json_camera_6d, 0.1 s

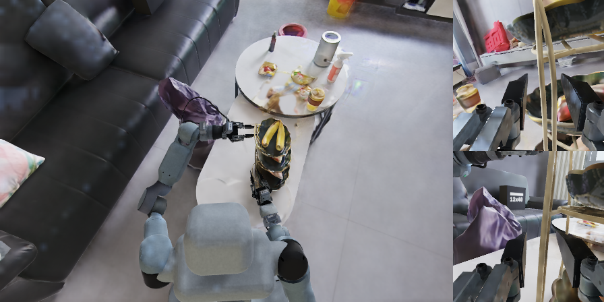R 127 96 1149, -28 -88 37, 95 -31 -1, 30. L 128 -87 1104, 100 -2 -6, 1 97 -26, 32. Camera 1213, -2 -48 -87
{"right": {"position": [0.127, 0.096, 1.149], "rotation": [-0.119, -0.349, -0.929, 0.951, -0.308, -0.006], "gripper": 0.030}, "left": {"position": [0.128, -0.087, 1.104], "rotation": [-0.062, -0.258, -0.964, 0.009, 0.966, -0.259], "gripper": 0.032}}

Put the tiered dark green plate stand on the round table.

{"right": {"position": [0.119, 0.076, 1.154], "rotation": [-0.119, -0.341, -0.933, 0.949, -0.315, -0.005], "gripper": 0.025}, "left": {"position": [0.142, -0.089, 1.101], "rotation": [-0.063, -0.259, -0.964, 0.011, 0.966, -0.260], "gripper": 0.025}}
